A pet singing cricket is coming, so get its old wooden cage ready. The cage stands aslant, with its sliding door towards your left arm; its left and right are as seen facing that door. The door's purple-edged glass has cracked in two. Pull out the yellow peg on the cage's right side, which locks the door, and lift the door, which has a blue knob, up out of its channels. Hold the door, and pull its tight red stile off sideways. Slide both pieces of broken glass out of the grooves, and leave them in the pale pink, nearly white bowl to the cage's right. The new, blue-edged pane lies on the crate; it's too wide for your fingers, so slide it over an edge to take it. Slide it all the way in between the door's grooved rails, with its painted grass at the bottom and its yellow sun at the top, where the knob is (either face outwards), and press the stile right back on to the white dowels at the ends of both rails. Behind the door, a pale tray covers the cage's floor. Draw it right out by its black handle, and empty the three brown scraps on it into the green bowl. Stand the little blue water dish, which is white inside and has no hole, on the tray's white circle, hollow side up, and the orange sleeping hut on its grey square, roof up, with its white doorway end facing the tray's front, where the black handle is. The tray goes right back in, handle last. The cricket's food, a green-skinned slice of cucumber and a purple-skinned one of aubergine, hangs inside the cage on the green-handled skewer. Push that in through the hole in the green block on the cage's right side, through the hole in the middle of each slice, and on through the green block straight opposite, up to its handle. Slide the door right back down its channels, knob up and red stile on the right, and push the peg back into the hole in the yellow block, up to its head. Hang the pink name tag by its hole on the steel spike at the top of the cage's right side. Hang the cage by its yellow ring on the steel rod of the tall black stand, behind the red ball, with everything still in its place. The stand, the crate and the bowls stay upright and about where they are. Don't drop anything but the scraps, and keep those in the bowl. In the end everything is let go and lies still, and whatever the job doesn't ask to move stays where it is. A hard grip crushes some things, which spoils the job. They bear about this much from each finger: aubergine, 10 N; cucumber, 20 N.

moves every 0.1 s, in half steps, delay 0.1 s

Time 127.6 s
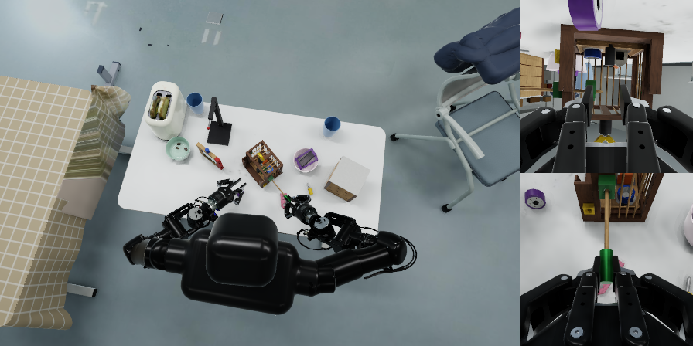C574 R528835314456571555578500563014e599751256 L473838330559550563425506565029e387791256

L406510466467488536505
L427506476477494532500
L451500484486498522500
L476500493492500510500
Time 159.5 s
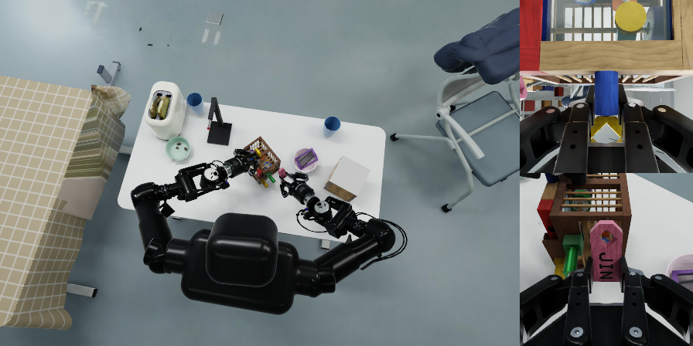C574 R524831339447552567578500562029e594757266 L499820358570547553440500580023e399772302

R498496502
R498496502
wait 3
R498500502500500498490
R499502506497500497490
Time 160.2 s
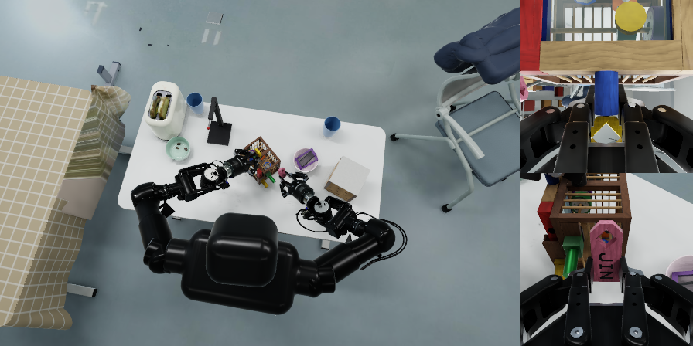C574 R524831340448553567579499562029e594757267 L499820358570547553440500580023e399772302

R496502509
R494504510
R494506510
R492508512
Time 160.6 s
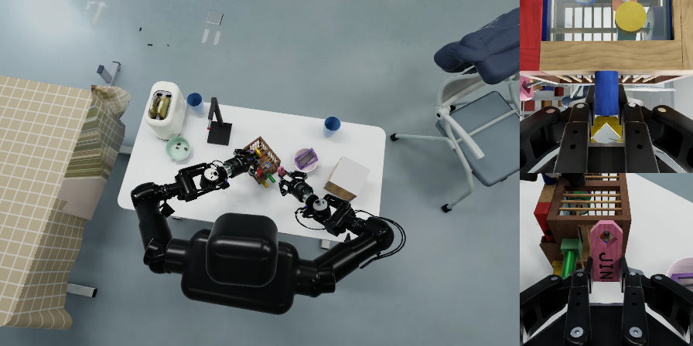C574 R523831341448554566578499562029e593757268 L499820358570547553440500580023e399772302

R496506509
R496504509
R494506512
R494504508
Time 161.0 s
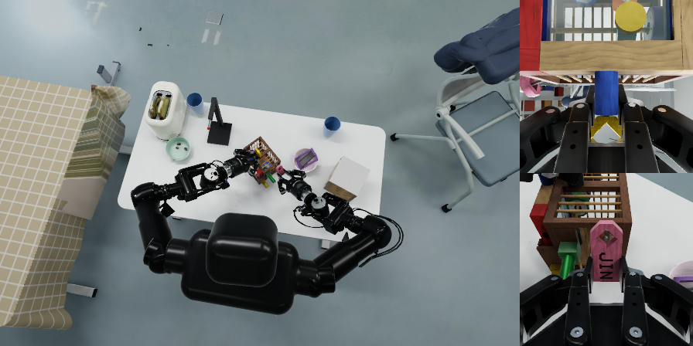C574 R521832343448554567579499562029e591758270 L499820358570547553440500580023e399772302

R495506507
R494506512
R496504509
R498502502
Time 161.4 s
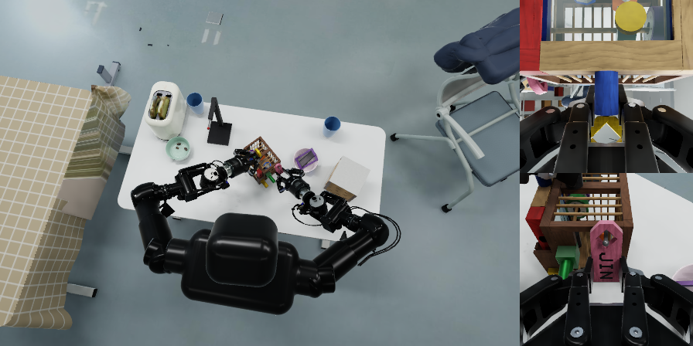C574 R520833345448554566578499562029e590759271 L499820358570547553440500580023e399772302

hold
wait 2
R500506500
R500508500
R500508500500500498520
